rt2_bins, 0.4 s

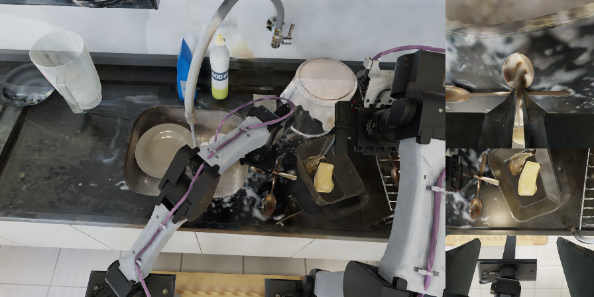R 276 -272 306, 47 0 -88, 2 -100 1, 87. L 344 -126 28, 1 -1 -100, 97 -25 1, 8. Camera -32 0 849, 48 1 -88, 4 -100 1

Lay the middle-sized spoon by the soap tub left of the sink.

0 128 128 128 128 128 128 0 126 128 129 128 129 127 255
